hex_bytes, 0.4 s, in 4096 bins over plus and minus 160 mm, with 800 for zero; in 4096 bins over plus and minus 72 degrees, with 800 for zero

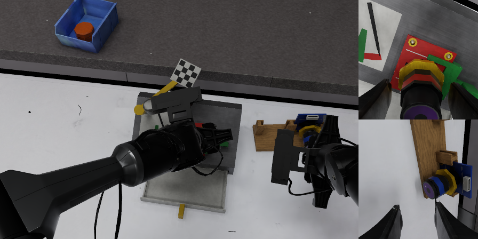R 256 645 372, 9 82 57, 13 -58 81, 31. L 22 651 413, 9 82 57, 97 -19 12, 55. Camera 758, 0 81 58, 100 0 0

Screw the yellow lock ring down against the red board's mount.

800800800800800800B3C82E80C84E7F17FF7C6624
